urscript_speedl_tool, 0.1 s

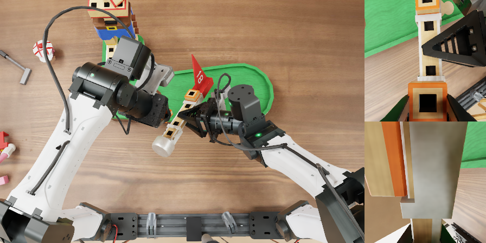R -4 770 239, -88 41 23, 28 85 -45, 16. L -54 691 221, 42 91 5, 84 -37 -39, 31. Camera 907, -1 96 28, 100 1 0

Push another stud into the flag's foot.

speedl(in_tool([-0.007, -0.023, -0.008, 0.00, 0.00, 0.00]), a=5) # right
rq_move(255) # right
speedl(in_tool([0.000, 0.000, 0.000, 0.00, 0.00, 0.00]), a=5) # left
rq_move(207) # left
